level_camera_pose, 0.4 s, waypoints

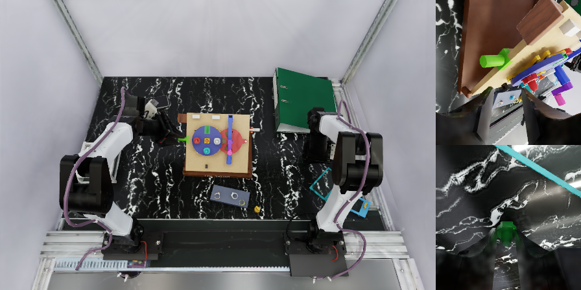R 342 936 485, 24 97 -9, -29 -2 -96, 23. L -152 825 522, 60 69 40, 67 -71 22, 37. Camera 968, -1 86 51, 100 1 0
R585734371524597491471498404023 L462706381560569540567429522037

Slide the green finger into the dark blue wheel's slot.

R586727372525597493472500404001
